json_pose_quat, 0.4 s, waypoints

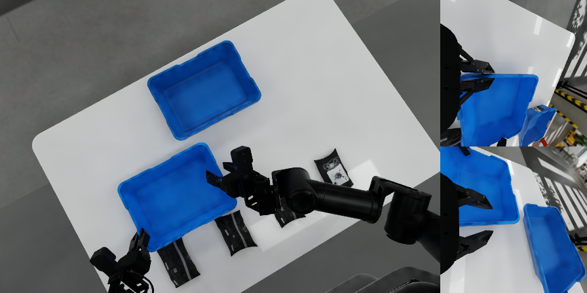R 452 78 74, 57 29 -77, -2 -93 -37, 59. L 391 375 57, 55 -30 -78, -1 -93 36, 12. Camera 365 109 1167, 13 -7 -99, -48 -87 0
{"right": {"position": [0.452, 0.078, 0.074], "rotation": [0.176, -0.938, 0.065, -0.291], "gripper": 0.059}, "left": {"position": [0.391, 0.375, 0.057], "rotation": [0.176, 0.941, 0.050, 0.284], "gripper": 0.012}}

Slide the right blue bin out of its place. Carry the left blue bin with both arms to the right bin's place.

{"right": {"position": [0.449, 0.079, 0.047], "rotation": [0.175, -0.939, 0.061, -0.290], "gripper": 0.060}, "left": {"gripper": 0.000}}
